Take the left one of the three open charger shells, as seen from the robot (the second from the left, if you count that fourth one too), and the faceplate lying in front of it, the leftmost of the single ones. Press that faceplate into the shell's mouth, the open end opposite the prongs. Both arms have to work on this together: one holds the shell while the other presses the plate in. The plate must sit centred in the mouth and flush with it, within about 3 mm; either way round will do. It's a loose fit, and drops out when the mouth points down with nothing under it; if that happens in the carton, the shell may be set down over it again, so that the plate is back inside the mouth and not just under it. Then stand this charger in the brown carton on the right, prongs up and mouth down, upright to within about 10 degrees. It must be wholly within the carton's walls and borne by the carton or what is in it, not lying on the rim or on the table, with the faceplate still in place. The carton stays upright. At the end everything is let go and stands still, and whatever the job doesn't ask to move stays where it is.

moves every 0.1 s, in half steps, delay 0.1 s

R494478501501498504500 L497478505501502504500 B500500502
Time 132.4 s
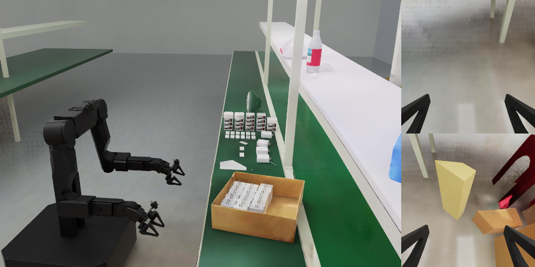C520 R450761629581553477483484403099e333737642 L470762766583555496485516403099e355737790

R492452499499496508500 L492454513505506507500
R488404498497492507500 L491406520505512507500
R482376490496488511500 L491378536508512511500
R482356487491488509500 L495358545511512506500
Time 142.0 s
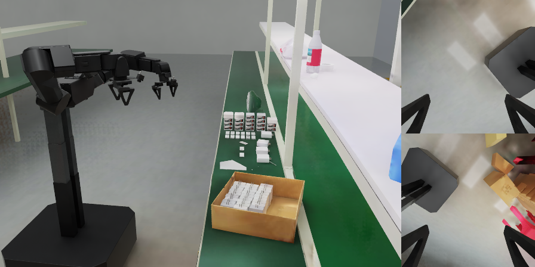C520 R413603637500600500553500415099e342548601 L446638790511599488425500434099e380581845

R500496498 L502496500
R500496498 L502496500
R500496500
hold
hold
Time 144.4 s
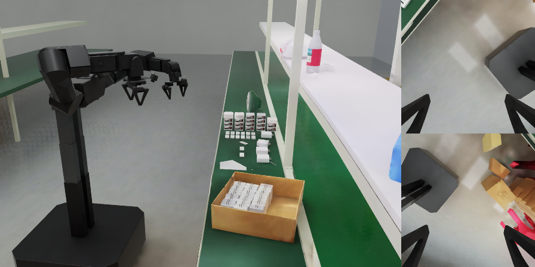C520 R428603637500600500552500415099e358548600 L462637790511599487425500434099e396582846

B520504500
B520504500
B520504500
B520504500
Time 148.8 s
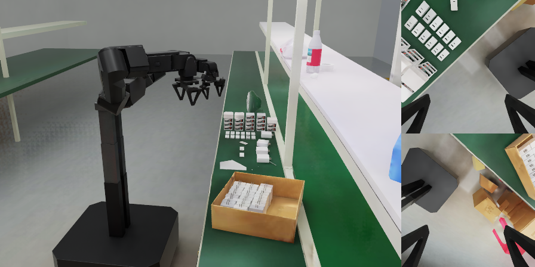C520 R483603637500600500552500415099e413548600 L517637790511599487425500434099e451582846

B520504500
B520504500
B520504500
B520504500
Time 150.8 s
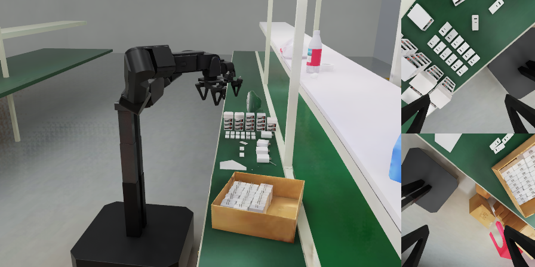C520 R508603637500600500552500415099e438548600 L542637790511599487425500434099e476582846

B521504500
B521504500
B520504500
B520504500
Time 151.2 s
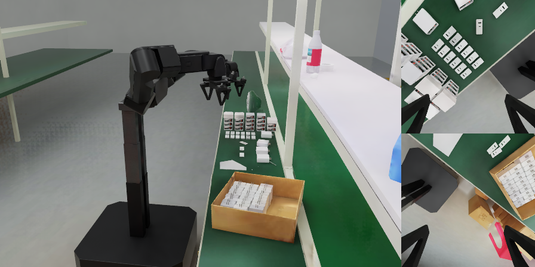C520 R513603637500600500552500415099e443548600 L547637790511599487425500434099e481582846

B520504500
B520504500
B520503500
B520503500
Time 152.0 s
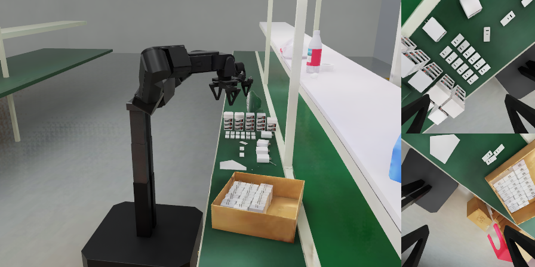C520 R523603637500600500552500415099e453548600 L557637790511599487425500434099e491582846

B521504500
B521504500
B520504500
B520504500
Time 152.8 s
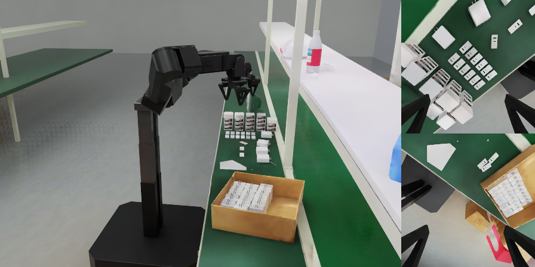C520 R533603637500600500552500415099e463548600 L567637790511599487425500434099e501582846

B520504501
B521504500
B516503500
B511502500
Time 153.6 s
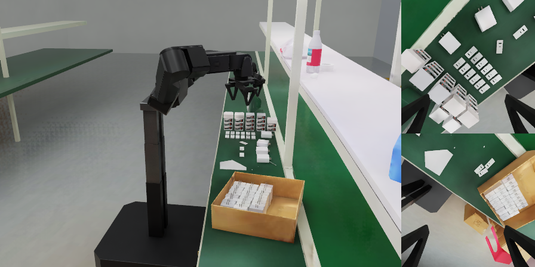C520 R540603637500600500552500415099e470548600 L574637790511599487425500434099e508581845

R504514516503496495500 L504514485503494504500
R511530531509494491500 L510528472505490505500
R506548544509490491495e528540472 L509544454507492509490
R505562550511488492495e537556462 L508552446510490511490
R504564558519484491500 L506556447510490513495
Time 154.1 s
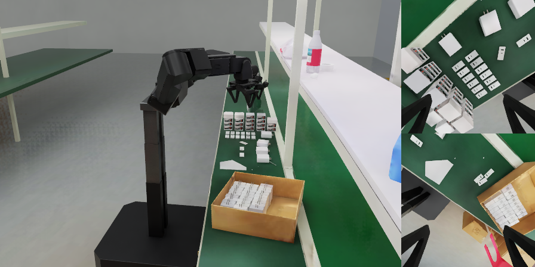C520 R544610644508599507556501417094e474552598 L577644784510599492434500425089e516581841

R506556552514486488500 L506556447508490513494e568506456
R506554552512488488500e535548477 L507556449508488511494e566514454
R504558552513486490500e541558474 L511554448505488509500
R502560556517486491492 L514546445503490508495
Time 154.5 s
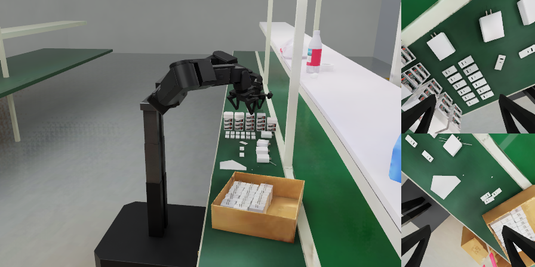C520 R547620653517597515561501421094e480559595 L579655777503600497441500419083e527582833

R503556550515488490492 L517546447503488506495
R504552552512486488500e539542490 L518550455503486506500
R502558554511488490500e546548493 L517552453501486504500
R503558560515486490500 L519552453500484502500
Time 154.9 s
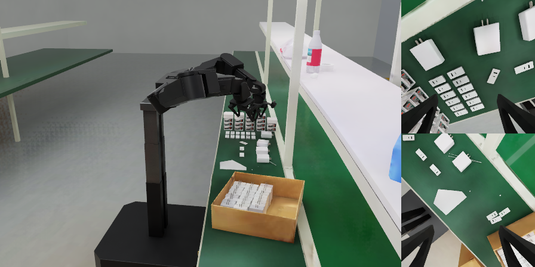C520 R550630662526593526566502425086e487567593 L581665767500600500449500414078e537585824

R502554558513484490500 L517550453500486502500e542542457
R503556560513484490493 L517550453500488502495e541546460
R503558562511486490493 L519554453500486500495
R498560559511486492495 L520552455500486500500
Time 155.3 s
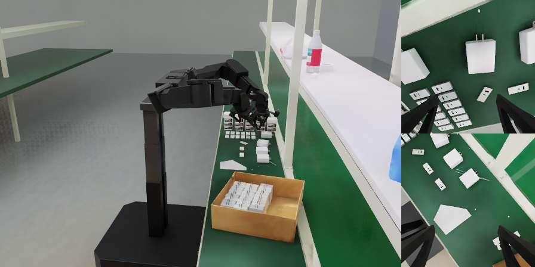C520 R554640672534586537572502430081e495575593 L584676759499600500459500409075e545593816

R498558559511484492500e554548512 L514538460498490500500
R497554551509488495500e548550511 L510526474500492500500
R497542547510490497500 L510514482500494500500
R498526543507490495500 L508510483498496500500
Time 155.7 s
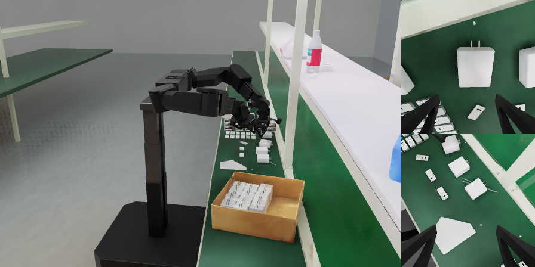C520 R555651680537581545576501435078e504583595 L586684754500600500465500406073e550599809

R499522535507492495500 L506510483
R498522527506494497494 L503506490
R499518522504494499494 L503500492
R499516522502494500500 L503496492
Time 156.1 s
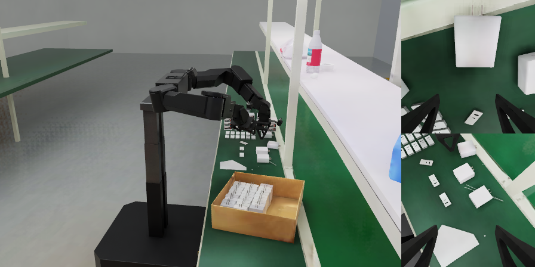C520 R556654685539577550579501438074e508586597 L587686752500600500466500406073e551601808

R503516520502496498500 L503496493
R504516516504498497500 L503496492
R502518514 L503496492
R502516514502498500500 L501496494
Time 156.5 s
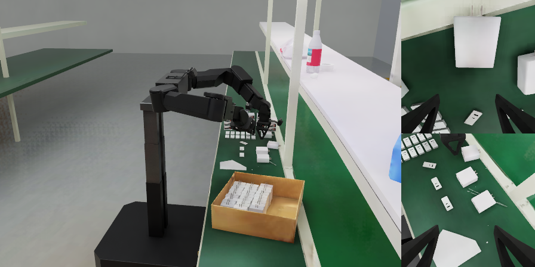C520 R556656688540575553580500440072e510588598 L587686752500600500467499406073e551601808

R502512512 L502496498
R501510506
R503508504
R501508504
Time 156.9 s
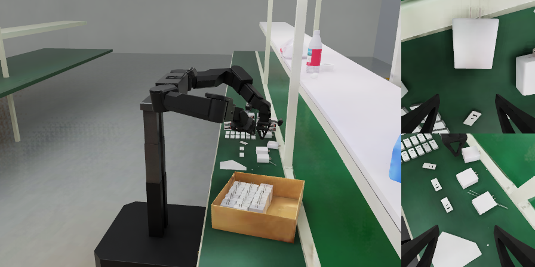C520 R556657689540574554580500440072e511589598 L587686751500600499467499406073e551601807

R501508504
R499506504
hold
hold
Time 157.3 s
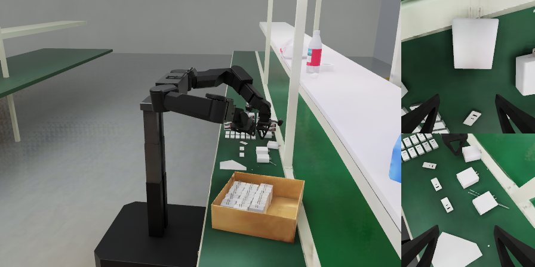C520 R556658690539575554580500441072e511590599 L587686751500600499467499406073e551601807

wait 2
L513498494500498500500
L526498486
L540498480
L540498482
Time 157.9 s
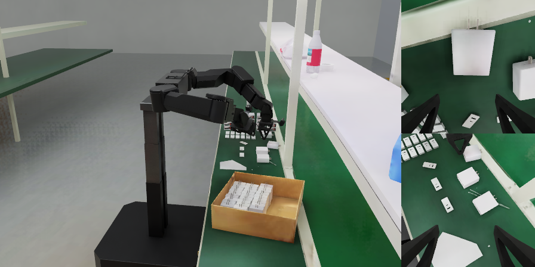C520 R556658690539575554581500441072e512590599 L591686749500600499467499406073e552601805

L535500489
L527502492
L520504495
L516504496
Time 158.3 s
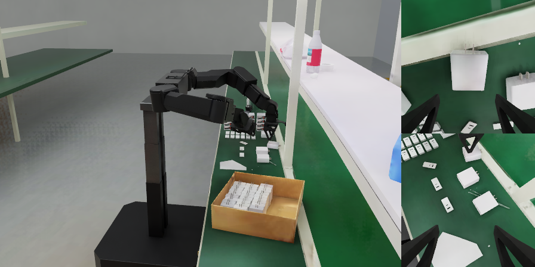C520 R556658690539575554581500441072e512590599 L598685746501600499467499405073e555601799

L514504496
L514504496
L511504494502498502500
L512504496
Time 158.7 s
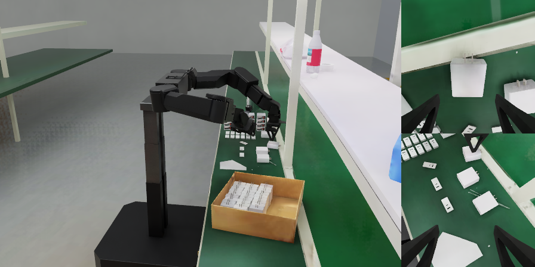C520 R556658690539575554581500441072e512590599 L600685745500600499468499405073e555601797

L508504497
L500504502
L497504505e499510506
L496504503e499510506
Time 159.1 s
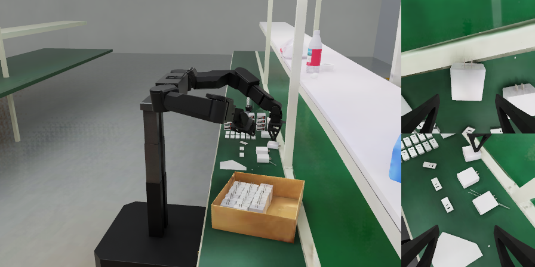C520 R556658690539575554581500441072e512590599 L601685744500600500468500405073e556601795

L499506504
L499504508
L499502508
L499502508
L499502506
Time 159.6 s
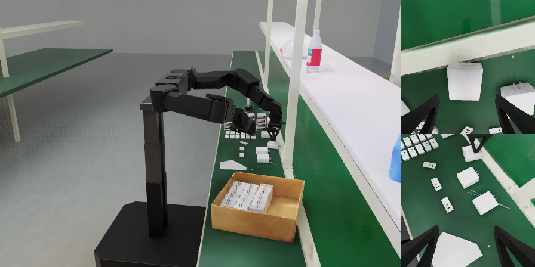C520 R556658690539575554581500441072e512590599 L601685743499600499468499405073e556603795

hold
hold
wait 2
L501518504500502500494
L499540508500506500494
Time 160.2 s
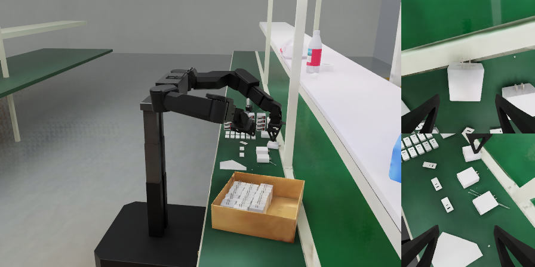C520 R556658690539575554581500441072e512590599 L601686743500600500467500405072e556604795

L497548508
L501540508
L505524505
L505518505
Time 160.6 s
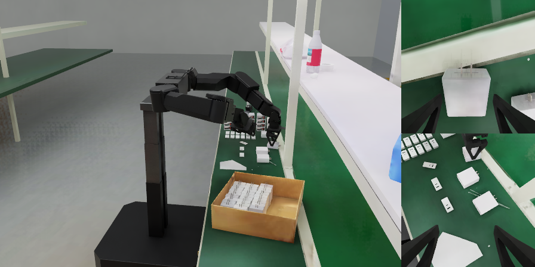C520 R556658690539575554581500441072e512590599 L600694744499600499466499406068e556608795

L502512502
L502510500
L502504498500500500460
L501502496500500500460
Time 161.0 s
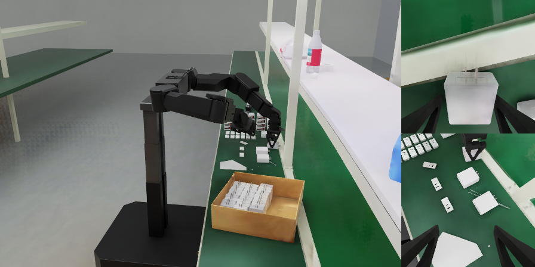C520 R556658690539575554581500441072e512590599 L601696745499600499466499406060e556609795

L501500496500500500460
L501500496500502498460
L501500496500502498460
L501494496500506500490
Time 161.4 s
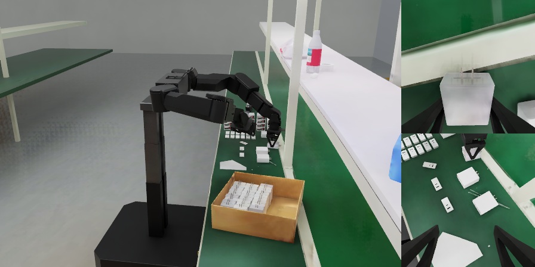C520 R556658690539575554581500441072e512590599 L601696745499600499466499406053e556609795

L501486496502510500490
L502478498502518498490
L502472500500526498490e495484511
L502472502500530498490
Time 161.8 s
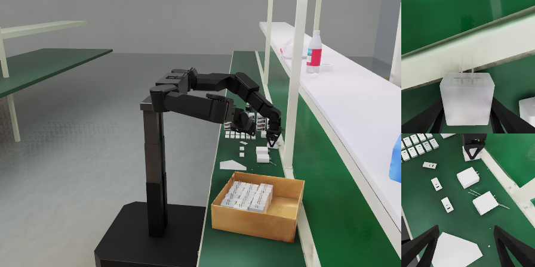C520 R556658690539575554581500441072e512590599 L601696745499600500457500410053e556609795

L502478502498534498490
L504480512500536498490
L507484523502532498490
L508488525502530500490
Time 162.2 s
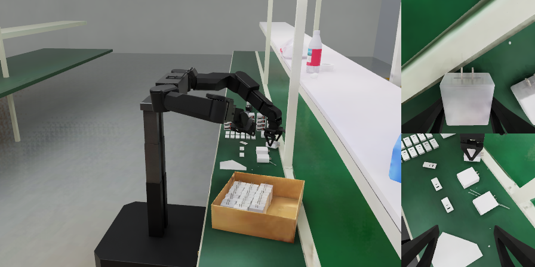C520 R556658690539575554581500441072e512590599 L599694742499600498433498426053e556607795

L512488527502530498490
L514486524501532496490e494494517
L512484525500532498490e494496517
L511486519498528500490
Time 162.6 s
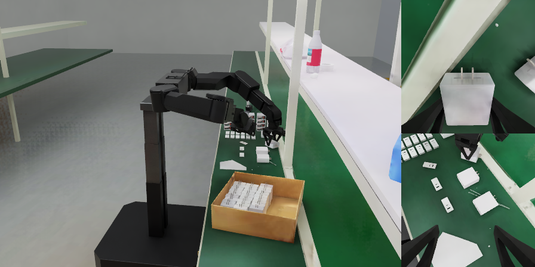C520 R556658690539575554581500441072e512590599 L599694744499600500415499447053e556606796

L513488520500530498490
L510490517500532498490
L510490517500532498490
L510488515501532496490
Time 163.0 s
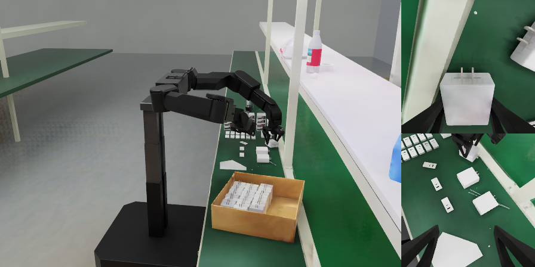C520 R556658690539575554581500441072e512590599 L598694746498600499404497471053e556606796

L514484514501532496490
L509482507500534498490
L513484504501534496490e501496494
L510484501499536496490e501498494
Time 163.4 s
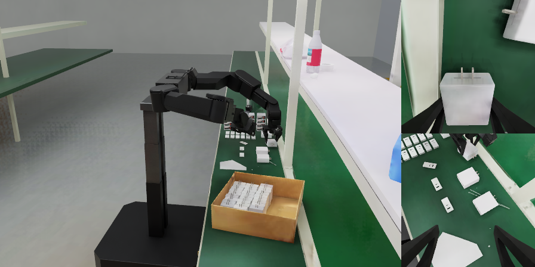C520 R556658690539575554581500441072e512590599 L599694749498600501400498497053e556605795

L509484493494532499490
L505496495498532500490
L507500493500530498490
L507502491498520498490
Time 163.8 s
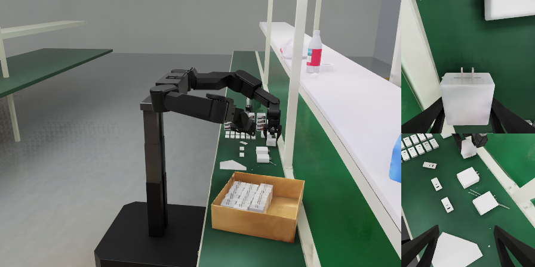C520 R556658690539575554581500441072e512590599 L599694750499600501403499523053e557606794

L501504490498514500490
L503504493498506500490
L503502490
L505500493
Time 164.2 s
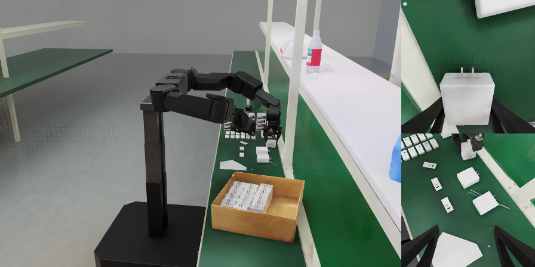C520 R556658690539575554581500441072e512590599 L599696750499600500405499531053e557607792

L503500493
L501500494500500498515
L501500494500500498515
L499500492500502500514
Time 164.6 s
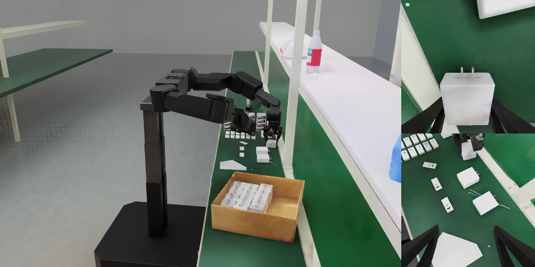C520 R556658690539575554581500441072e512590599 L600697750499600500405499531059e557607792

L499496492
L501494492
L501494496
L502494500
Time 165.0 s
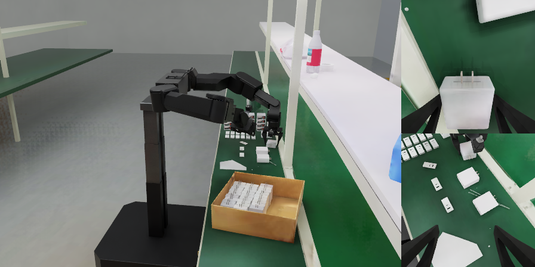C520 R556658690539575554581500441072e512590599 L600697749499600500405499532067e557607792

L500478500500498498500
L498460500
L484442500496490501500
L479432509498482500500
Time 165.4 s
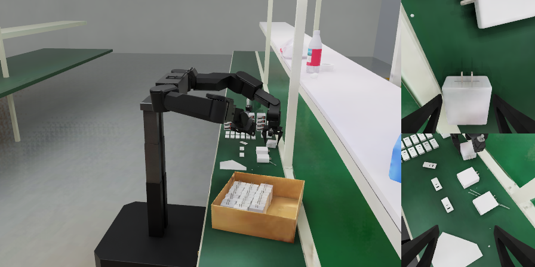C520 R556658690539575554581500441072e512590599 L599693747499600500405499530067e557606793

L466450527500476500492
L451472527500470502492e472482569
L435484526501470504489e470494571
L432486516496470503494
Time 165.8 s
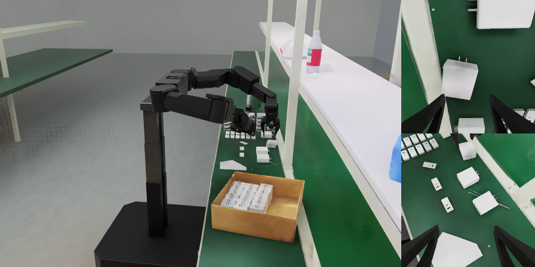C520 R556658690539575554581500441072e512590599 L595684750501600501400501509058e554600802

L429486512497470505492
L431484512497468505495
L435490512496468503494
L435496513496468503500
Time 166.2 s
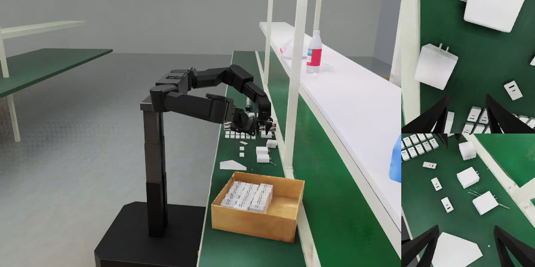C520 R556658690539575554581500441072e512590599 L584683752501600501402501482047e549600812

L433506514496468503495
L429516512497468505500
L425522513497468507500
L431520512497472507500
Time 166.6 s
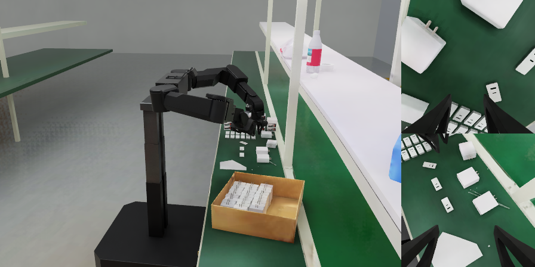C520 R556658690539575554581500441072e512590599 L575684755503600501410503457042e545601818

L449512509497484507500
L459508508497486505500
L467508511498480502500
L461510512499484504500
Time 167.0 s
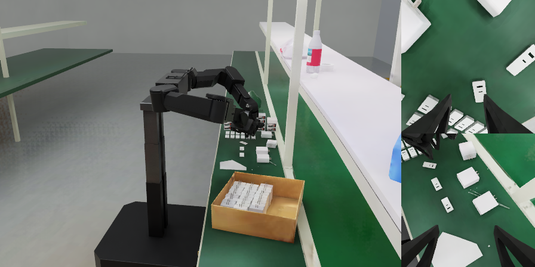C520 R556658690539575554581500441072e512590599 L568687756502600501417502444042e543604821

L465508509497488505500
L471506508497490505500
L475504510499488504500
L475504510499488504500
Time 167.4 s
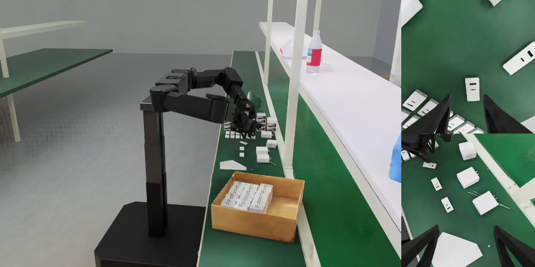C520 R556658690539575554581500441072e512590599 L564689757501600501422501437042e542606823

L473504508498490502500
L475504510498490502500
L479502509499496504500
L487500508
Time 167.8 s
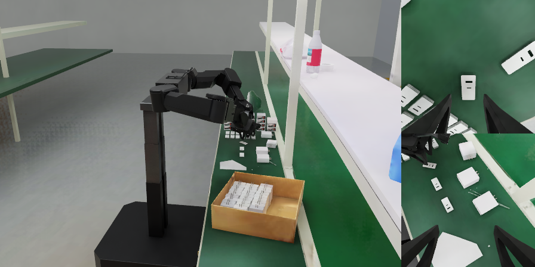C520 R556658690539575554581500441072e512590599 L561690757501600500426501433042e541607823

L491498507
L491498509
L491498507
L491498509
L493498507
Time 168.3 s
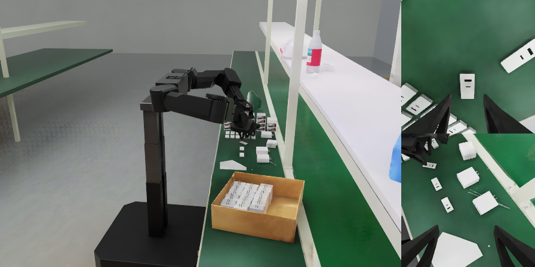C520 R556658690539575554581500441072e512590599 L561690757500600500427500432042e541607824

L494498503
L496498501
hold
hold
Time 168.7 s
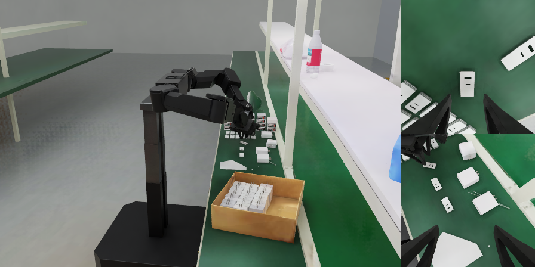C520 R556658690539575554581500441072e512590599 L560690758500600500427500432042e541607824

hold
L498510502500500500494
L498520502500500500494
L499526504
L503518506
L509516505
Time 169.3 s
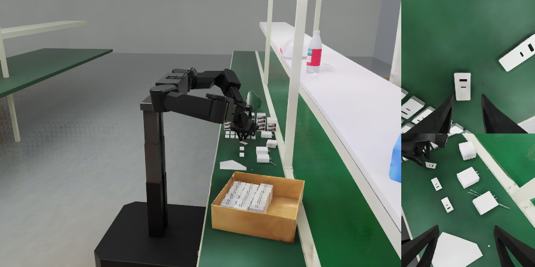C520 R556658690539575554581500441072e512590599 L558693757498600498427498432036e540609824

L509518505
L507520505
L507520505
L508518503
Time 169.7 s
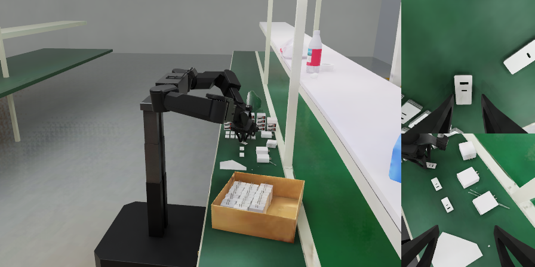C520 R556658690539575554581500441072e512590599 L559696758498600498427498431036e540610824

L509514505
L507510503
L508508501
L506506501
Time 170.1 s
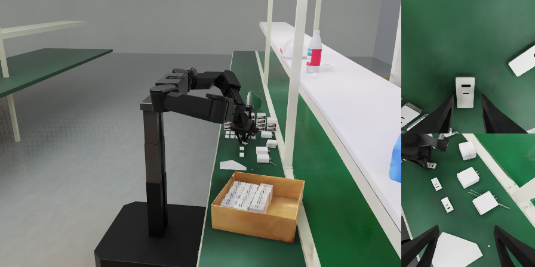C520 R556658690539575554581500441072e512590599 L559697759498600498428498431036e540611824

L506506501504500497494
L508506499504500497494
L506504499502502498488
L503502495502502500488
L504500497502500500488
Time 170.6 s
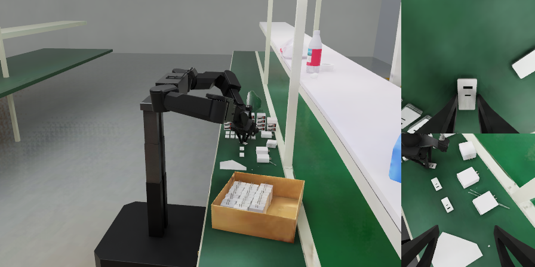C520 R556658690539575554581500441072e512590599 L559698759499600499428499431024e541611824

L504500497500500498488
L502500498500502500494
L502500500500502500494
L502500500500500500494
